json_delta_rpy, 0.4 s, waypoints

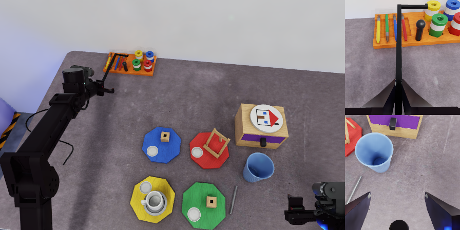R 294 -314 200, 57 8 -82, 14 -99 0, 69. L 676 356 86, 81 -7 -58, -8 -100 0, 8. Camera 152 -4 782, 51 7 -86, 12 -99 -1

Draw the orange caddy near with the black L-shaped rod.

{"right": {"position": {"x": -0.2, "y": 0.1, "z": 0.0}, "rotation": {"roll": -0.1, "pitch": 0.0, "yaw": 0.0}, "grip": 0.77}, "left": {"position": {"x": -1.4, "y": -1.0, "z": -42.9}, "grip": 0.00}}
